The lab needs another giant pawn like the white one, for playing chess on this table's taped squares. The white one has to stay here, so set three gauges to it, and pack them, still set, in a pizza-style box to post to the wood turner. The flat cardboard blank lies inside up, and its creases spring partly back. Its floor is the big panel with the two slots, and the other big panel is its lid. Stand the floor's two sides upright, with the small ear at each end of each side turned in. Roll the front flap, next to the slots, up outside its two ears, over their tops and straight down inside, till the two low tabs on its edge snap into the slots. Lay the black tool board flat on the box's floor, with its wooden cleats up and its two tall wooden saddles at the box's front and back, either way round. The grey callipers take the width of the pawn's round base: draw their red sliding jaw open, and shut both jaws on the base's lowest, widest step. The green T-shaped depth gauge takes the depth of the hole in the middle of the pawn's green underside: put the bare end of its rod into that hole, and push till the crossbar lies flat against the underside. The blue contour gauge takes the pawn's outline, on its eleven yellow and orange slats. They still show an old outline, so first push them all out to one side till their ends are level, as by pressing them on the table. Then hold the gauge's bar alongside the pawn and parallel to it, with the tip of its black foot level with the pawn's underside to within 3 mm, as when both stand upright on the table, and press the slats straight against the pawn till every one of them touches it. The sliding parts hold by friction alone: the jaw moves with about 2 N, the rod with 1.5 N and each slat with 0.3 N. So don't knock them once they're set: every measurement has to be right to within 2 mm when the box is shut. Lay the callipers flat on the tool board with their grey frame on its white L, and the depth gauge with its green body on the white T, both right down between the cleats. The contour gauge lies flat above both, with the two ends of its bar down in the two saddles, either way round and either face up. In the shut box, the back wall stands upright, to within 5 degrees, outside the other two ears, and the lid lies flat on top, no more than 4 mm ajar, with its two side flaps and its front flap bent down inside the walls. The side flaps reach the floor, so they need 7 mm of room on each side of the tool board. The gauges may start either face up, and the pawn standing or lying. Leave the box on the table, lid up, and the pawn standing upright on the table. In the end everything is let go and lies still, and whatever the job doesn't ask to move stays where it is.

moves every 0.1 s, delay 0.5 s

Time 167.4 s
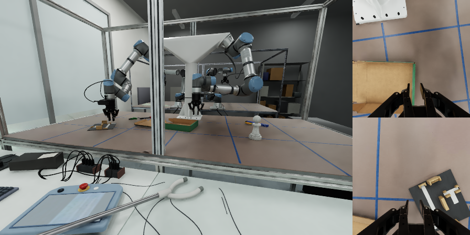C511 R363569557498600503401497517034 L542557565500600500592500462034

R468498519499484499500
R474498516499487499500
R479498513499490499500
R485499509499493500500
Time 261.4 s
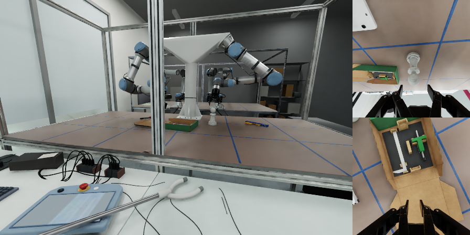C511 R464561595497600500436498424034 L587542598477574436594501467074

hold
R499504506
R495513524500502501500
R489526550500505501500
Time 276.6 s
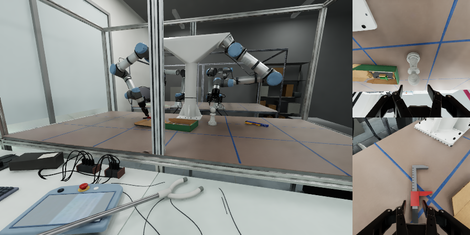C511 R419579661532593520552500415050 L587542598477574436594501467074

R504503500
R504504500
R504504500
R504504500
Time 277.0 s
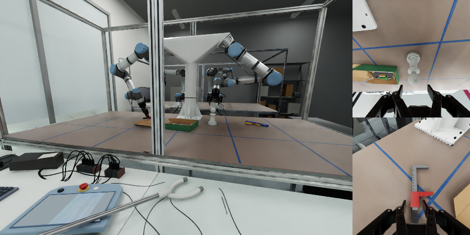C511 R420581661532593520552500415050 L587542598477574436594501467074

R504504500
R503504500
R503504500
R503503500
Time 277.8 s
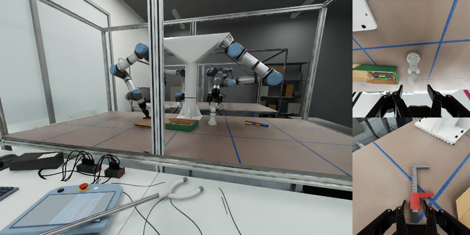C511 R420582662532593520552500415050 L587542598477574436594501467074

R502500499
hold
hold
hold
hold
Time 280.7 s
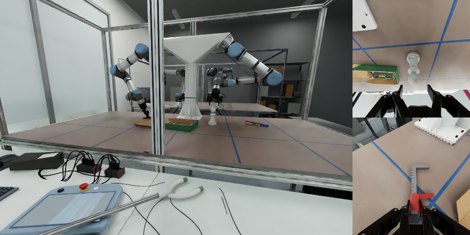C511 R421583662532593520552500415026 L587542598477574436594500467074

R499475501
R499485501
R499492500
R499497500
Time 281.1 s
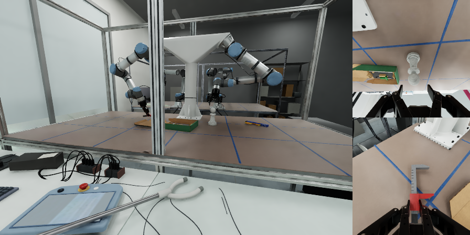C511 R422576662532593520552500415026 L587542598477574436594500467074

hold
hold
R500503500
R500503500
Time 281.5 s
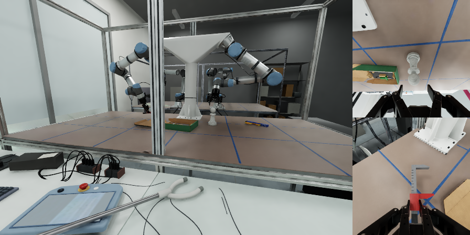C511 R421568662532593520552500415026 L587542598477574436594501467074

R500503500
R501502500
hold
hold
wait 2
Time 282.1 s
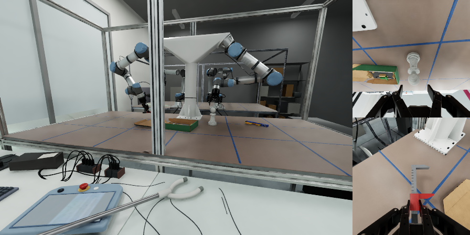C511 R421568662532593520552500415026 L587542598477574436594501467074

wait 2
L506497486499497498500
L521489457499492494500
L538479430499485491500
L543474425499483491500
L536478441500486492500
L525485461500491495500
L514491479500495497500
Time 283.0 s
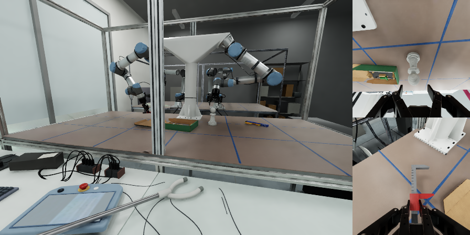C511 R421568662532593520552500415026 L587542597478574436594500467074

L507495490
L504498495
L502499498
hold
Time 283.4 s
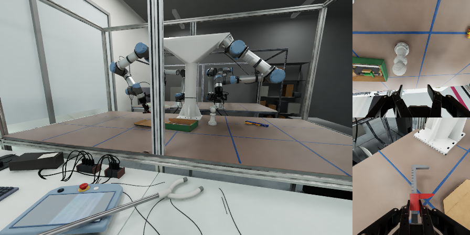C511 R422568662532593520552500415026 L596537582491574434597493478074

hold
hold
hold
L507512489500497499500
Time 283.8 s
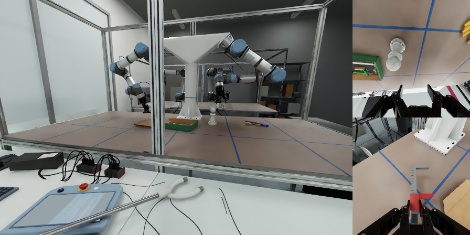C511 R421568662532593520552500415026 L599536578494574434598491482074

L525539462500490496500
L546563433500483494500
L552567425501481494500
L543553438501484495500
L530534458500489497500
L516519477500494498500
L508509489
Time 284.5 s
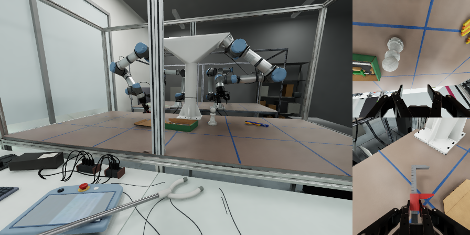C511 R421568662532593520552500415026 L601539575497574433598490484074

L503505495
L501502498
hold
hold
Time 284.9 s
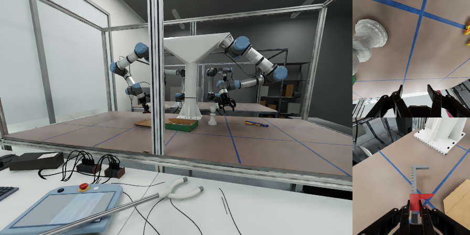C511 R421568662532593520552500415026 L612552560510575434599485498074

hold
hold
R506502495
R524507483500501500490
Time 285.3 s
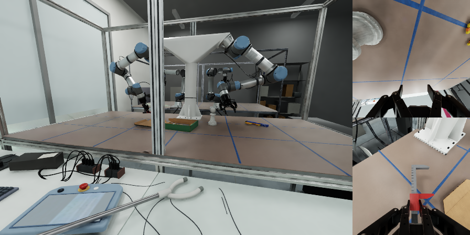C511 R421568662532593520552500415026 L614554558512574434599484500074

R550512466500503501490
R580515447500505501490
R608513432500507501490
R592509444500506500490
R606502439500507500490
R614493439500507500490
R592492452500506500490
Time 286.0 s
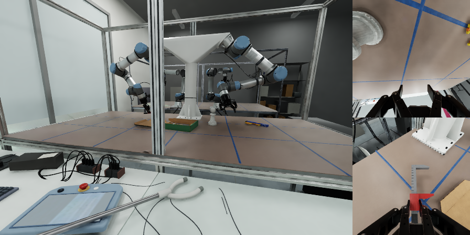C511 R426569658532593519551500414026 L614554558511574434599484500074

R596485453500506500490
R588482459500505500490
R574482466500504500490
R553486476
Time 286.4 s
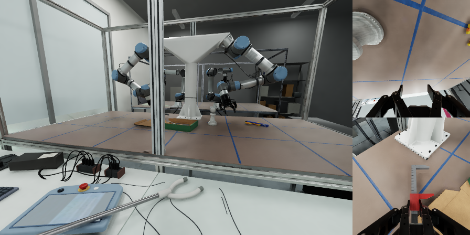C511 R450572644533593517547500412026 L613554558511574434599485499074

R533491486
R518495493
R509497497
R505499499
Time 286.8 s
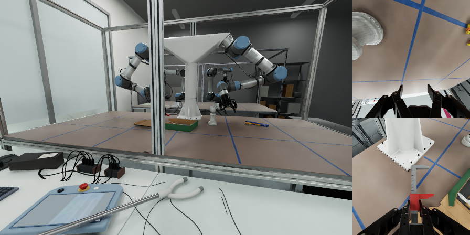C511 R473569632533593516542500409026 L613554558511574434599484499074

R503499500
hold
hold
hold
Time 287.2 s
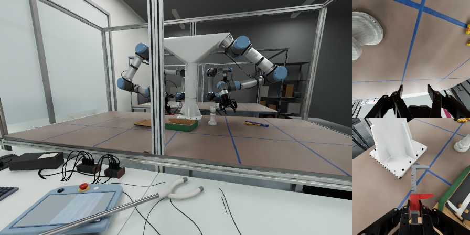C511 R483567628534593515540500409026 L614554558511574434599484499074

hold
R505502498
R519506491500501500490
R542512481500503500490
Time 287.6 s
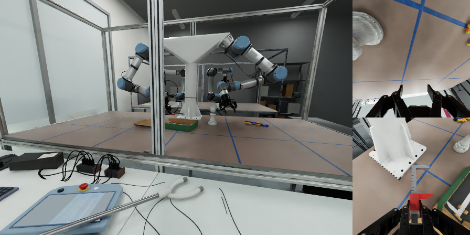C511 R484567628534593515540500409026 L614554558511574434599484499074

R570517471500504500490
R598518462500506500490
R622515456500507500490
R601510465500506500490
R613503465500506500490
R620495467500506500490
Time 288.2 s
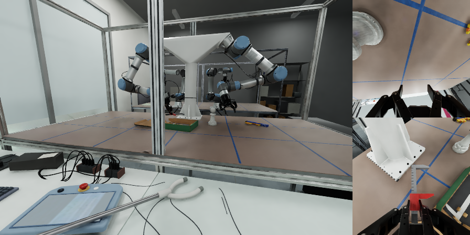C511 R489568626534593515540500408026 L614554558511574434599484500074

R630487468500507500490
R604487476500505500490
R600482479500505500490
R586480484500504499490
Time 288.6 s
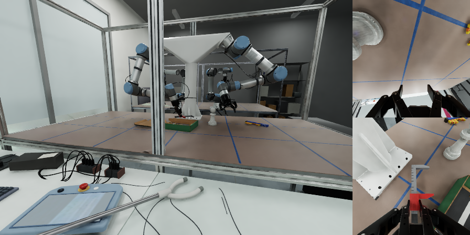C511 R514572617535593513535500406026 L614554558511574434599484500074

R570482487500504499490
R549486491
R530491495
R516496497
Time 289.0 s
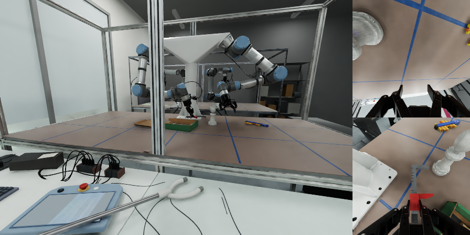C511 R542570610535593511530500405026 L614554558511574434599484500074

R508498499
R503500499
hold
R498501500
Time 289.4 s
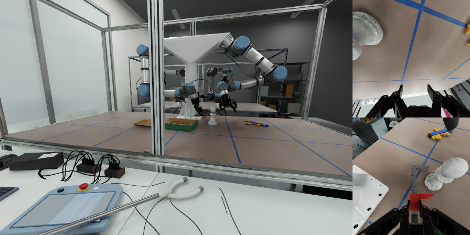C511 R559566607536593510527500404026 L614554558511574434599484500074

R497501500
R497500500
R497500500
R497500501
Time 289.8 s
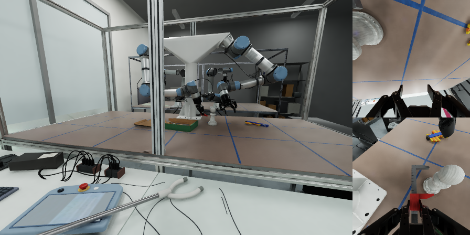C511 R563565607536593510526500403026 L614554558511574434599484500074

R498500500
hold
hold
hold
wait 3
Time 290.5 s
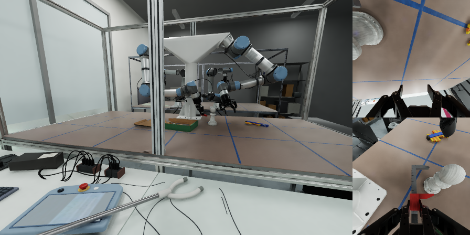C511 R562565607536593510526500404026 L614554558511574434599484500074

R502504496
R502509492
R503513488
R505515486
R505516484
R505515485
R504515487
R504515488
R503514490
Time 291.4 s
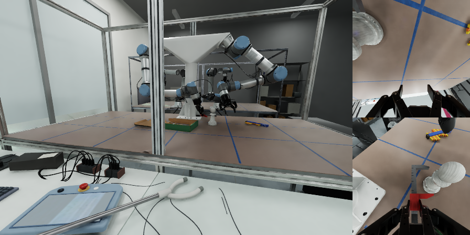C511 R562567605536593510526500403026 L614554558511574434599484500074

R503514491
R503513492
R503510493
R503509495
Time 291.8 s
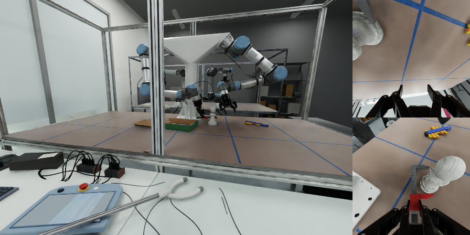C511 R563571602536593510526500403026 L614554558511574434599484500074

R502509496
R502509497
R502508498
R502508498
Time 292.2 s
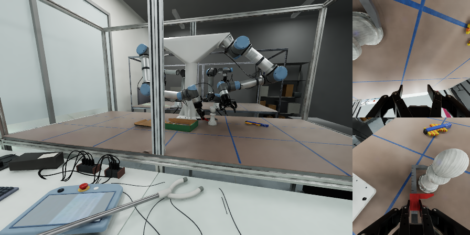C511 R564575600536593510526500403026 L614554558511574434599484500074

R502507499
R501506499
R501506499
R501505500
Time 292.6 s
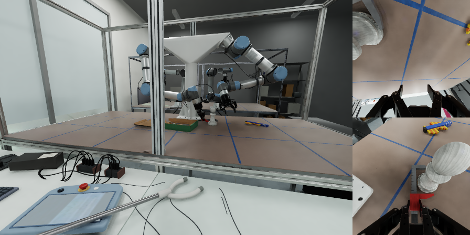C511 R564577599536593510526500403026 L614554558511574434599484500074

R502505500
R502504500
R502504500
R502504501
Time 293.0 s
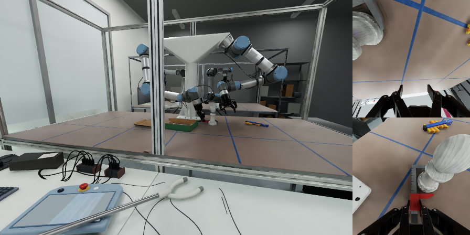C511 R564579598536593510526500403026 L614554558511574434599484500074

R502504501
R502504501
R502504502
R502504502
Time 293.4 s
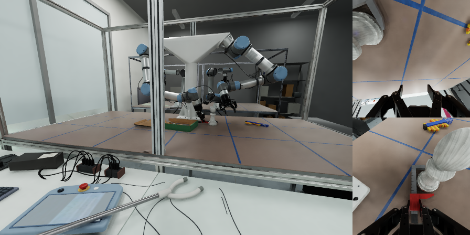C511 R564580598536593510526500403026 L614554558511574434599484500074

R502504502
R502504502
R503504502
R503503502
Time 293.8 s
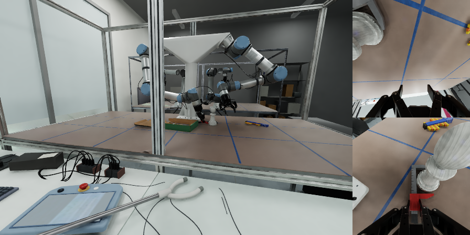C511 R564581598536593510526500403026 L614554558511574434599484500074

R503502501
R502501501
R502500501
R502500501
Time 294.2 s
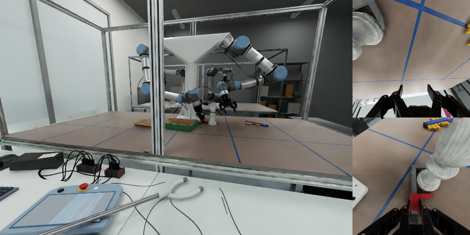C511 R564582598536593510526500403026 L614554558511574434599484500074

R502500501
R501500501
hold
hold
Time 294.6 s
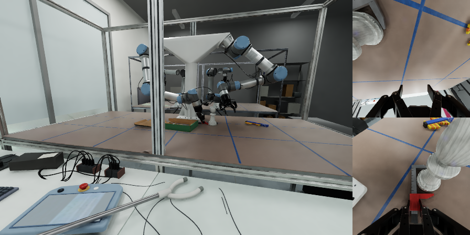C511 R564583598536593510526500403026 L614554558511574434599484500074

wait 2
L499501502501502500500
L498501509504506499500
L496502519509513497500
L494502530513520495500
L492500540516528494500
L489498548518533493500
L488495552518537494500
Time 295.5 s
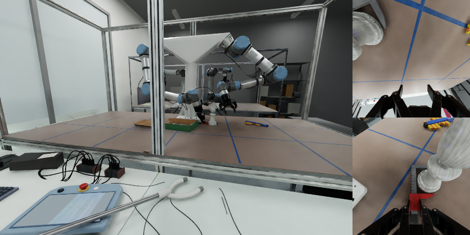C511 R564583598536593510526500404026 L613554558511575434599484499074

L488492552517537495500
L489491547514534497500
L492491537511527498500
L495494525507518499500
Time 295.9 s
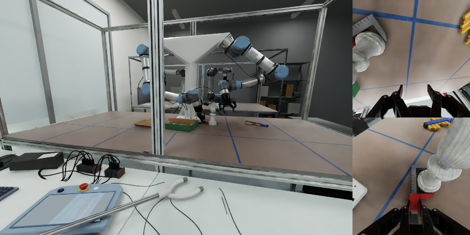C511 R564583598536593510526500404026 L612554564504580441597482483074

L497496515504511499500
L499498508502505499500
L500499504
L500500502
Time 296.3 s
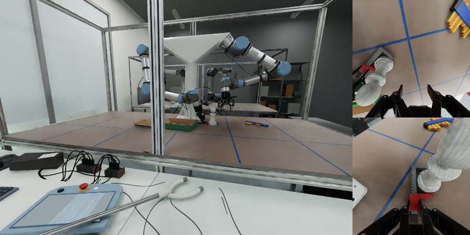C511 R564583598536593510526500404026 L609553576492588453587483453074

hold
hold
L499504504501503500500
L497514513503510500500
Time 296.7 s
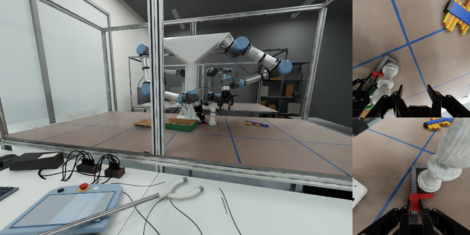C511 R564583598536593510526500404026 L607551580487590458580485442074

L493528526506519501500
L493543540509530501500
L493552552510539502500
L496555560511544504500
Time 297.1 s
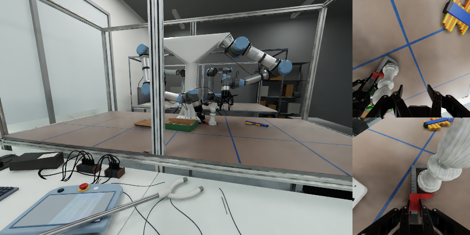C511 R564583598536593510526500404026 L607551581488590459580484442074

L500552562510546505500
L504544558508542506500
L506533546506534506500
L505521531503523504500
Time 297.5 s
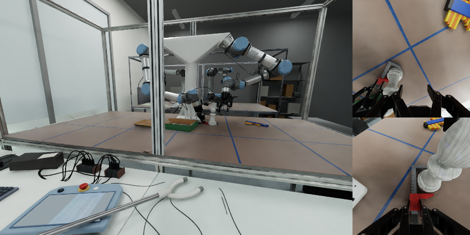C511 R564583598536593510526500404026 L606557586482592465571488431074

L504512518502513503500
L503506509501507501500
L502503504500503501500
L502502501
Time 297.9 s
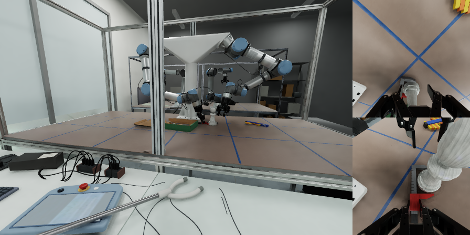C511 R564583598536593510526500404026 L605569601469593482542497409074

L501501500
hold
hold
hold
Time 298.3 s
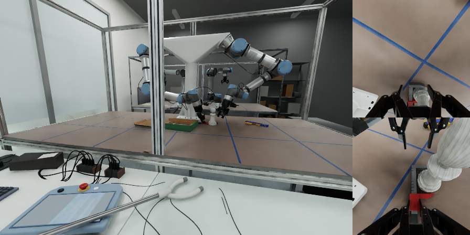C511 R564583598536593510526500404026 L605573607464593489528500404074

hold
L499503500500500500460
L498505499501500500460
L497507499501500500460
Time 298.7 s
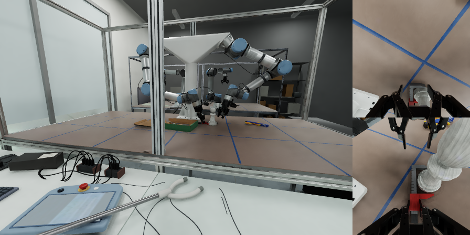C511 R564583598536593510526500404026 L606573607463592490527500404074

L495508499
L494508499500500500460
L494509499500500500460
L494509499500500500465
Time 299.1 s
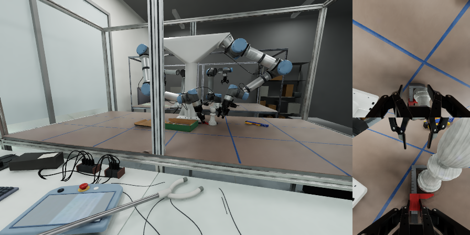C511 R564583598536593510526500404026 L606574607463592489527499404074

L494509498500499500465
L495507499500499500479
L495506499500500500493
L495506499
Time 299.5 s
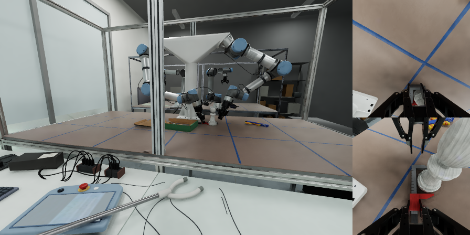C511 R564583598536593510526500404026 L605576607463592490527500404034

L495506498
L495506498
L495505499
L495505499
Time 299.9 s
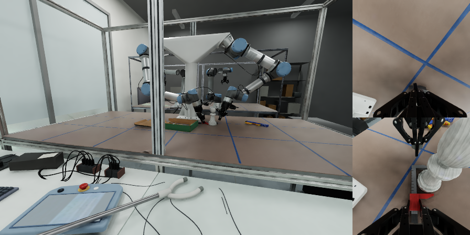C511 R564583598536593510526500404026 L604578606463593490527500404000

L495504499
L495503499
L495503499
L496503499
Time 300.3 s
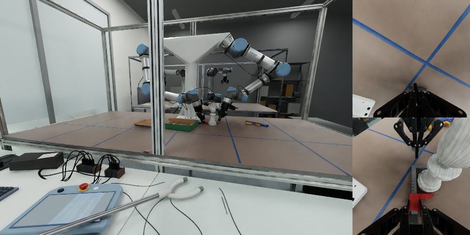C511 R564583598536593510526500404026 L603579606464593490527500404000

L496503499
L496503499
L496503499
L496503499
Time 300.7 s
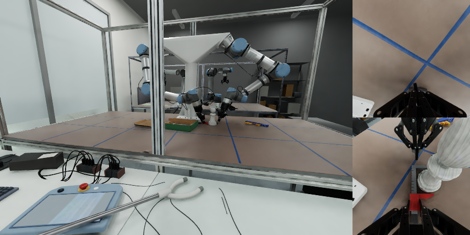C511 R564583598536593510526500404026 L603581606464593490527500404000

L496503499
L496503499
L496502499
L496502499
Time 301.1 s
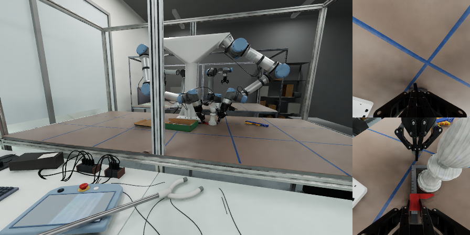C511 R564583598536593510526500404026 L602581606464593490527500404000

L496502500
L497501500
L497500500
L498500500
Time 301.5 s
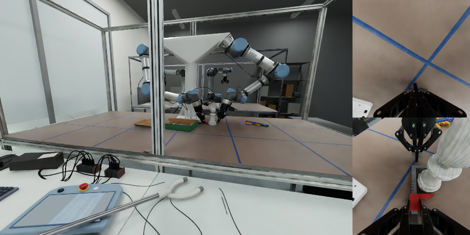C511 R564583598536593510526500404026 L602582606464593490527500404000

L498500500
hold
hold
L498500499
